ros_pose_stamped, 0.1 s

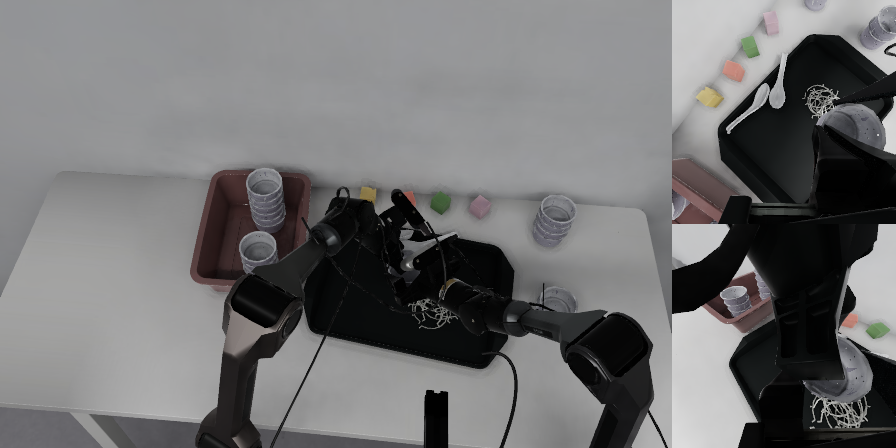R 367 11 137, 66 55 -51, 64 -77 0, 75. L 395 31 146, 25 -41 -88, -85 -52 0, 4. Camera -322 98 1237, 58 4 -81, 7 -100 0
right_pose: {position: {x: 0.3671, y: 0.0115, z: 0.1367}, orientation: {x: -0.818, y: -0.292, z: -0.466, w: 0.169}}
right_gripper: {position: 0.0755}
left_pose: {position: {x: 0.3952, y: 0.0312, z: 0.1461}, orientation: {x: 0.846, y: -0.473, z: 0.213, w: 0.121}}
left_gripper: {position: 0.0045}

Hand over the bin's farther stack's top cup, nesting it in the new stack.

right_pose: {position: {x: 0.3660, y: 0.0125, z: 0.1377}, orientation: {x: -0.817, y: -0.296, z: -0.465, w: 0.171}}
right_gripper: {position: 0.0654}
left_pose: {position: {x: 0.3950, y: 0.0321, z: 0.1487}, orientation: {x: 0.846, y: -0.473, z: 0.213, w: 0.121}}
left_gripper: {position: 0.0216}
